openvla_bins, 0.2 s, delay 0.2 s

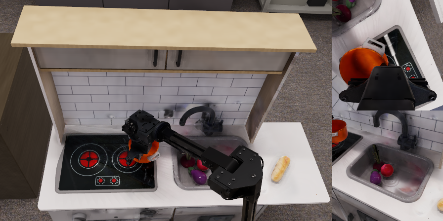R -78 120 881, -7 62 78, -44 68 -59, 4. Camera 858, 8 -62 -78

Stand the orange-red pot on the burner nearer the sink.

120 137 138 127 127 126 0
